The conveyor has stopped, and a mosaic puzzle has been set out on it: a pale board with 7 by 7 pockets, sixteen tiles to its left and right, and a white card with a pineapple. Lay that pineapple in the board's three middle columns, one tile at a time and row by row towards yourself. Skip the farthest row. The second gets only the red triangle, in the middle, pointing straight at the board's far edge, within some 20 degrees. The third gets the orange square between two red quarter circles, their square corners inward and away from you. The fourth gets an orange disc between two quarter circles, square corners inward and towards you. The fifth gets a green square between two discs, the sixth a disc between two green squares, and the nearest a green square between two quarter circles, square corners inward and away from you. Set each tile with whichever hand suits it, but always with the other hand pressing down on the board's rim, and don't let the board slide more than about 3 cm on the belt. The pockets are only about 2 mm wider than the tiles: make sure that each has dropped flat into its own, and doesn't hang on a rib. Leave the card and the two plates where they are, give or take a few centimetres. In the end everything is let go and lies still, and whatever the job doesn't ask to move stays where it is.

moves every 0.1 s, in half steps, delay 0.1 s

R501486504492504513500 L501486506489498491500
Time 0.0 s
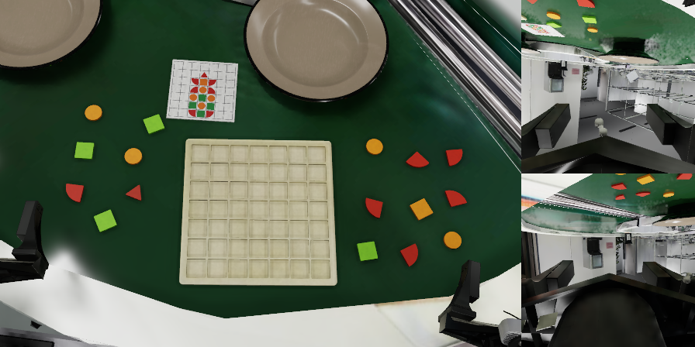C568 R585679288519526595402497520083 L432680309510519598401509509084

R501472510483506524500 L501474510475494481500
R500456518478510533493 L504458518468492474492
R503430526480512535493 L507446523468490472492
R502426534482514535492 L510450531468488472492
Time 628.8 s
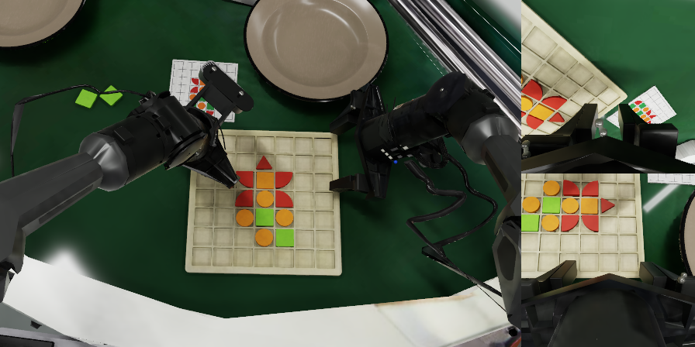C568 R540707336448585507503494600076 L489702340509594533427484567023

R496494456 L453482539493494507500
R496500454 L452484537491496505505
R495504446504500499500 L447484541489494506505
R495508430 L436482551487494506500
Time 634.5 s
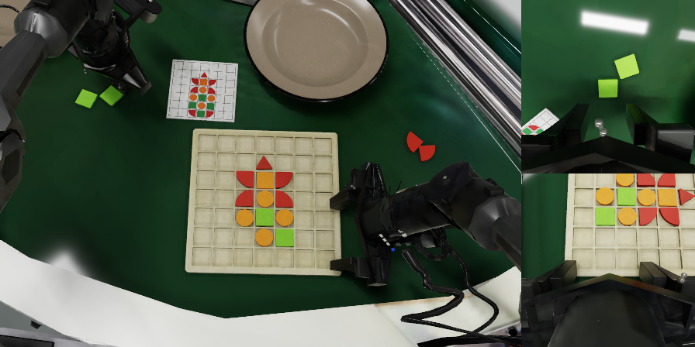C568 R540713310449586505503496600076 L458708367501600505425498566039

R499514492 L501538504492500503500
R499518490494500499500 L501530504
R500522486492498499500 L503526504496500501500
R500526482490498497500 L503524504496500501500
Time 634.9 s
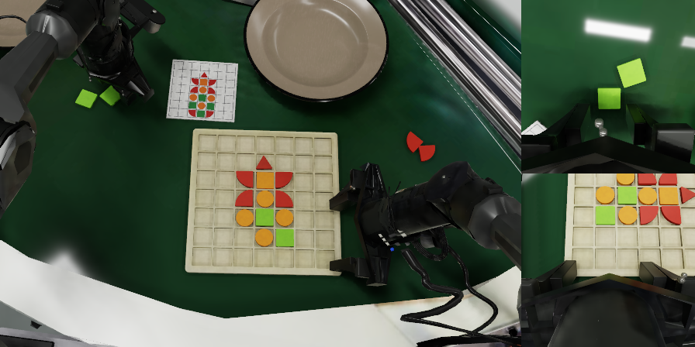C568 R539713310449586504503497600076 L458714367500600500425500566039

R501530480488498498500 L500526502496500503500
R501530480488500498500 L500522502496500503500
R502528482490500497500 L500520502
R502528482490498497500 L500518500496500501473
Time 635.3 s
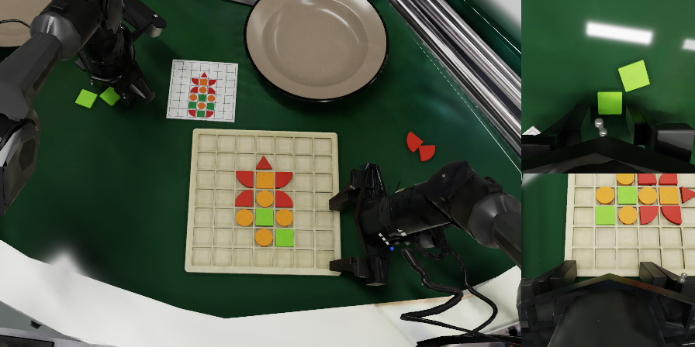C568 R539714310449586504503498600076 L458717367500600498425501566039

R502528482490498497500 L499520496496500501473
R501528480490498497500 L497520496496500503486
R504528481490500497500 L497522496496500503489
R504528481490500497500 L497528494494500503489
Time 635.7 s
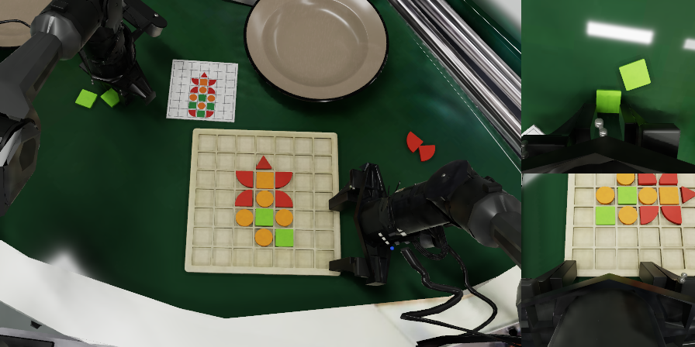C568 R539714310449586503503498600076 L458717367500600498425501566024

R504528481490498497500 L495532493492500503489
R501528480492498497500 L497532492492500503490
R502528482492498497500 L495530493494500503490
R504528481492498497500 L495530493494500503490
R503528479492498497500 L497530492494500503490
R503528479492498497500 L497530492494500503490
R503528479492498497500 L495530493492500503490
R504528481491498495500 L495530493492500503490
R504528481491498495500 L497530492494500503490
R504528481492498497500 L497530492494500503490
R504528481492498497500 L495530493492500503490
R503528479491498495500 L495530493492500503490
R503528479491498495500 L497530492494500503490
R504528481492498497500 L497530492494500503490
R503530479491498495500 L497500496500500500490
R503530477489498495500 L500472500506500499490
R503530477489498495500 L500474500
R503530477489498495500 L500468500506500499490
R503530477489498495500 L500466500508500497490
R503530477489498495500 L509472495506484497490
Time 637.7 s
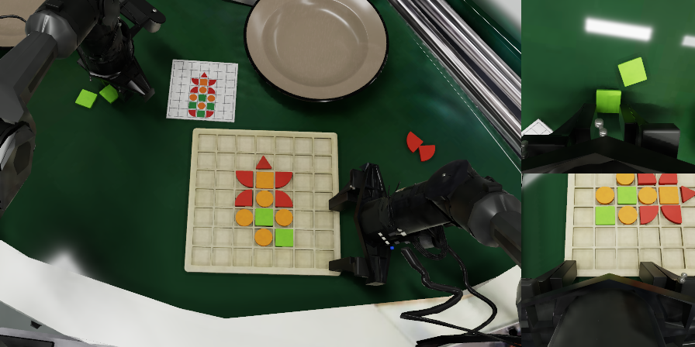C568 R539714310448586503504498600076 L458713367501600501425500566024

R503530477489498495500 L519478493504468497490
R503530477489498495500 L527484490501456496490
R503530479489498495500 L531488488501452496490
R503530477489498495500 L535488487501452496490
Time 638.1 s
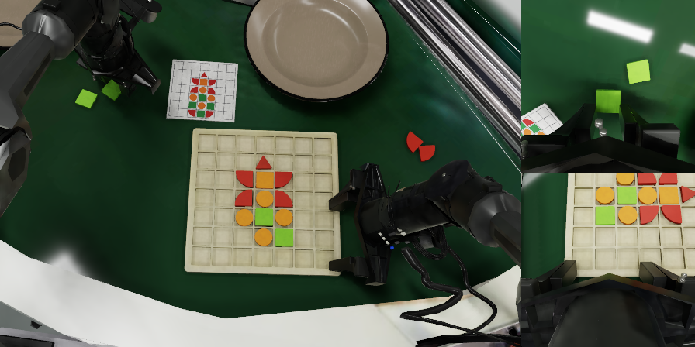C568 R539714310448586503504498600076 L460709366502600504414500552024

R503530477489498495500 L535492487499452494490
R503530479489498495500 L525496491499468496490
R503530477489498495500 L523498491500470498490
R503530477489498495500 L521498491500472498490
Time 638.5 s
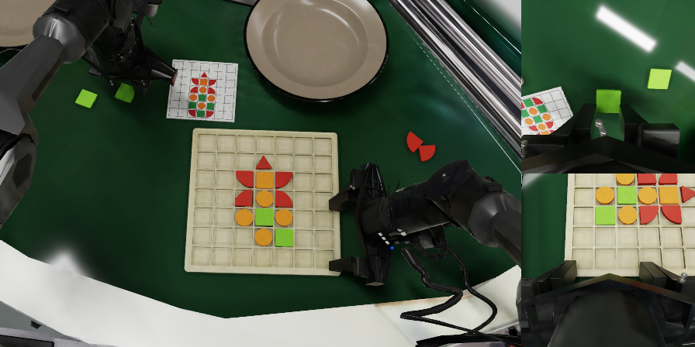C568 R539714310448586503504498600076 L464708365503600505405501530024

R503530477489498495500 L521500491500470498490
R503530479489498495500 L521500493498472498490
R503530477489498495500 L521502493498472498490
R503530477489498495500 L521502493498472498490
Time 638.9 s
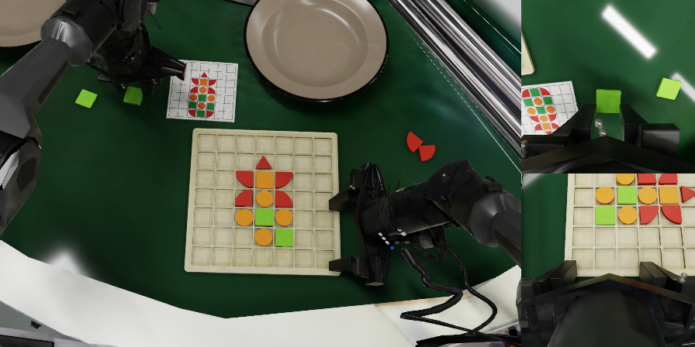C568 R539714310448586503504498600076 L467708364503600505401502514024

R503530477489498495500 L520502495500478498490
R503530477489498495500 L514502498500486500490
R503530477489498495500 L510504499500494500490
R503530477489498495500 L506502499
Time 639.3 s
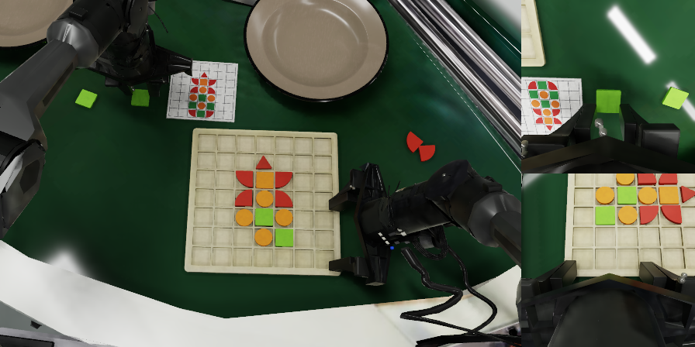C568 R539714310448586503504498600076 L469708363503600505400503503024

R503530477489498495500 L506502499
R503530477489498495500 L506502499
R503530477489498495500 L506504499
R503530479489498495500 L506504499
R503530477489498495500 L506502499
R503530477489498495500 L506502499
R503530477489498495500 L506504499
R503530477489498495500 L506504499
R503530477489498495500 L506502499
R503530479489498495500 L506502499
R503530477489498495500 L523500475503498504490
R503530477489498495500 L542496452505494507490
R503530477489498495500 L551494443507494507490
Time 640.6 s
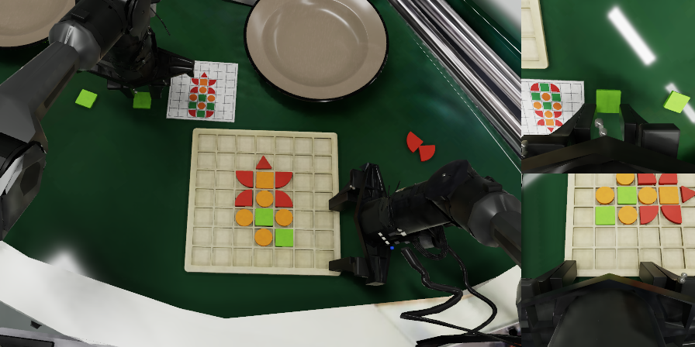C568 R539714310448586503504498600076 L470708361502600505400502501024

R503530477489498495500 L553492441511496509490
R503530477489498495500 L549494441515496508490
R503530477489498495500 L545496446515496506490
R503530477489498495500 L547498445515498504490
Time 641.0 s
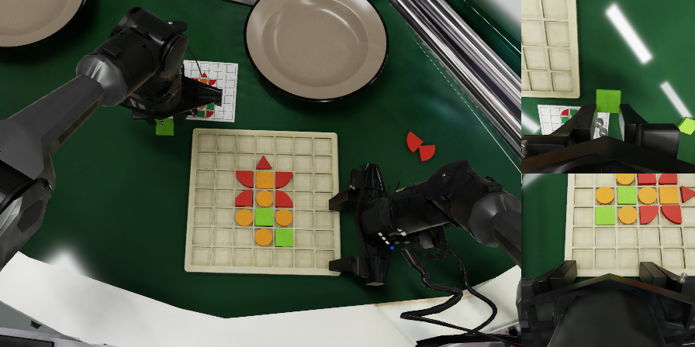C568 R539714310448586503504498600076 L479706349499600509400499498024

R503530477489498495500 L549500443515498504490
R503530477489498495500 L545500446515500504490
R503530477489498495500 L547502445516500502490
R503530479489498495500 L547506445516502500490
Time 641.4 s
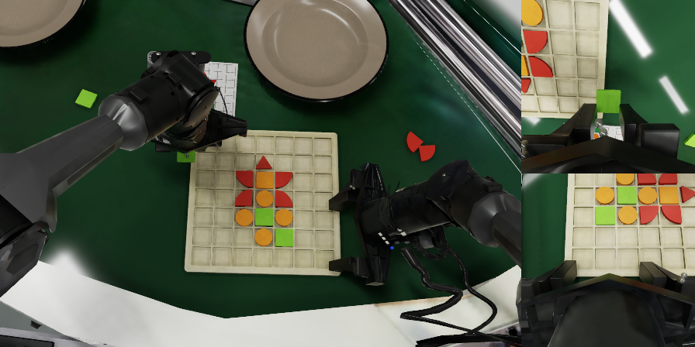C568 R539714310448586503504498600076 L487705338498599516400498496024

R503530477489498495500 L545506448516502500490
R503530477489498495500 L547508447516502500490
R503530477489498495500 L549510445516504498490
R503530479489498495500 L547512447516504496490
